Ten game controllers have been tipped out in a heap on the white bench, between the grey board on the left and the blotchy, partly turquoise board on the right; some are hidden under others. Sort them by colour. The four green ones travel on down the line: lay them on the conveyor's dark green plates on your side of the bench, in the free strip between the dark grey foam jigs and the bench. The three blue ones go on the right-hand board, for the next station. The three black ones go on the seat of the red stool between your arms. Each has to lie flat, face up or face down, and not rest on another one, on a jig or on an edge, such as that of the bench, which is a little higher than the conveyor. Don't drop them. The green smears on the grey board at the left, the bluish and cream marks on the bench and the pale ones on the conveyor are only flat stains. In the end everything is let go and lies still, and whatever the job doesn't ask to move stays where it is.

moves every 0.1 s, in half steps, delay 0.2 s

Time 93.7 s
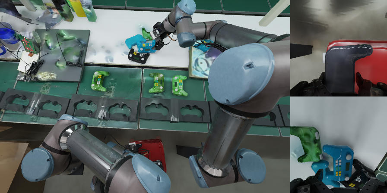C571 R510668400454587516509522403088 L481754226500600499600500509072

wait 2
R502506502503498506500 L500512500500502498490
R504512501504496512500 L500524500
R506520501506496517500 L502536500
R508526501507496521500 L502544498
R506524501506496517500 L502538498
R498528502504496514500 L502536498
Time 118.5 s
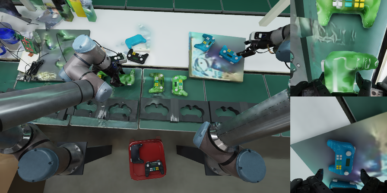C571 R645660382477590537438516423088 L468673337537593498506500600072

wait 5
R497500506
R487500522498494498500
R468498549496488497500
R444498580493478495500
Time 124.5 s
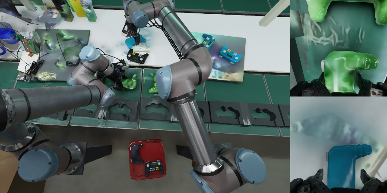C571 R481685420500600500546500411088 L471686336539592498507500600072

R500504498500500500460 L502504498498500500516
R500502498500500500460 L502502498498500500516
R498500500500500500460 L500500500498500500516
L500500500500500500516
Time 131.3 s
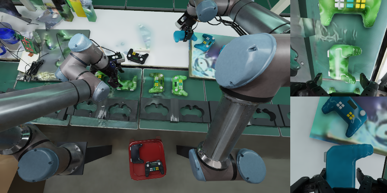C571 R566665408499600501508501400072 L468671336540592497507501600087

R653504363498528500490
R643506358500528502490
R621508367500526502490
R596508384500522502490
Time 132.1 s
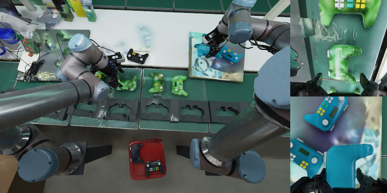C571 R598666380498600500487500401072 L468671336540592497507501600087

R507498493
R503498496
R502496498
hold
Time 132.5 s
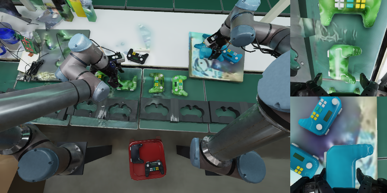C571 R600667377498600500485500401072 L468671336540592497507501600087

hold
hold
hold
hold
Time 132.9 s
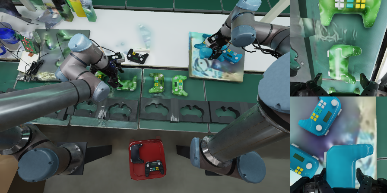C571 R600666376498600500485500401072 L468671336540592497507501600087

L503500510500502502500
L512500533503504508500
L527500567506510515500
L542502603509516523500
L558502635510522531500
L570502660511526537500
L576502674511530541500
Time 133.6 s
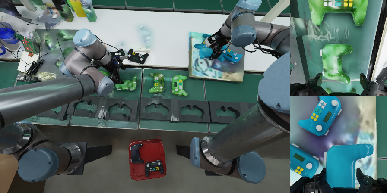C571 R600666376498600500485500401072 L470670343535594498510499599087

L576502678512532543500
L571502668511532541500
L562504651509532539500
L551504624508528533500
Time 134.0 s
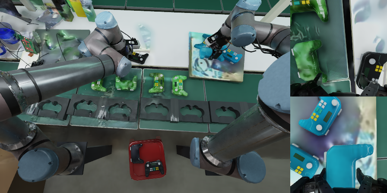C571 R600666376498600500485500401072 L478671360521598499520497598087

L538504592505522526500
L526502559502514518500
L517502534501508510500
L510502517501504506500
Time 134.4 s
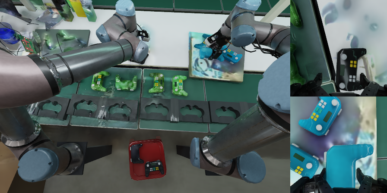C571 R600666376498600500485500401072 L485671379505600502533497594087

L507502507
L504502503
L504502499
hold
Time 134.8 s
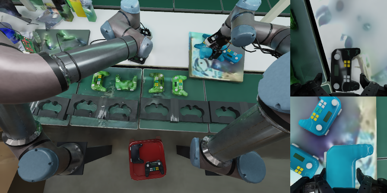C571 R600666376498600500485500401072 L486671382502600502535497593087

hold
hold
hold
hold
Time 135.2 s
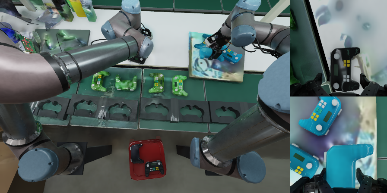C571 R600666376498600500485500401072 L487671382501600502536498593087

hold
R500512500 L499510504502500498500
R500524500 L497520506503502494500
R500536500500500502490 L495530509505502491500
R498544500 L493538511507502491500
R500540500 L493532509507500491500
R500540500501500504490 L495536509505500493500
R500540500 L497538506
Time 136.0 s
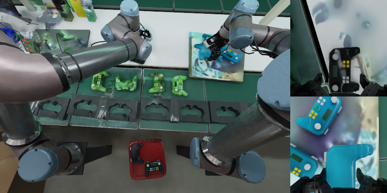C571 R600670376498600500485500401072 L487674383504600504537495593087

R500542500 L499544504
R500538500 L501542504
R500540500 L501544504
R500540500 L501544504
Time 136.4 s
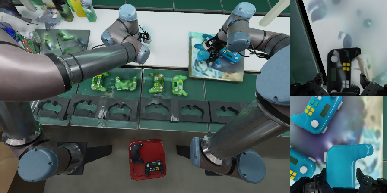C571 R600674376496600501485500401072 L487678384507600506536492593087

R500538500 L500542502
R500528500 L498532502
R500520500 L498522500
R500512500 L498512500
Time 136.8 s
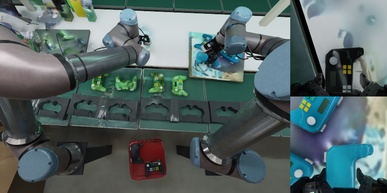C571 R600679376496600501485500401072 L487683384507600506536492593087

R500506500 L498506500
R500504500500500500516 L498504500498500500460
R500502500500500500517 L498502500498500500460
R500502500500500500517 L498502500500500500460
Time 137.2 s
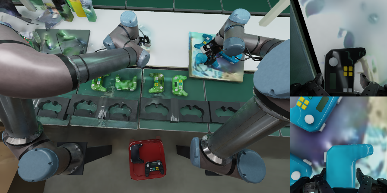C571 R600681376496600501485500401072 L487685384507600506536492593087

R500502500500500500516
R500500500500500500517 L498498502500500500460
L498498502500500500460
L498498500500500500460
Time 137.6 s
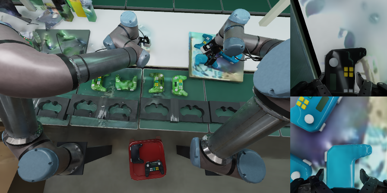C571 R600681377496600501485500401087 L487685384507600505536492593072

L500498500500500500460
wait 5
R502488500 L502492500
R502476500 L502484500
R502464502 L502476500
R503454504 L500470500
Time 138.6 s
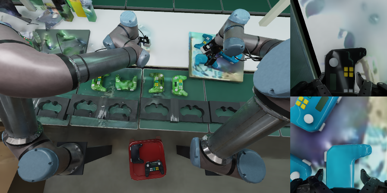C571 R600681376496600500485500401088 L487685384507600505536493593072

R503450504 L500468500
R503452504 L500470500
R502450502 L500470500
R502450502 L500468500
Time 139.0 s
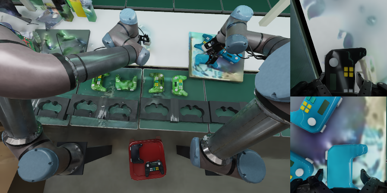C571 R600676376496600500485500401088 L487682384507600505536492593072

R502448502 L500468500
R502448502 L500466500
R502448502 L500466500
R502450502 L500468500
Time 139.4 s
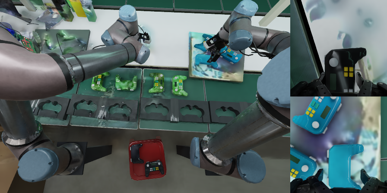C571 R600671376496600500485500401088 L487678384507600505536492593072

R502462502 L500476500
R503474504 L500484500
R501484504 L500492500
R501490504 L500496500
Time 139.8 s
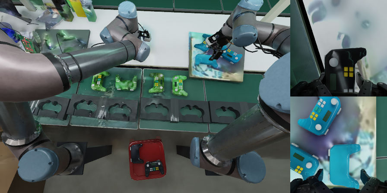C571 R600665376496600500485500401088 L487675384507600505536492593072

R500494502
R500496502
R500496502
hold
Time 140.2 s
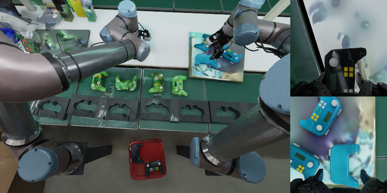C571 R600664376496600500485500401088 L487674384507600505536492593072

hold
hold
hold
hold
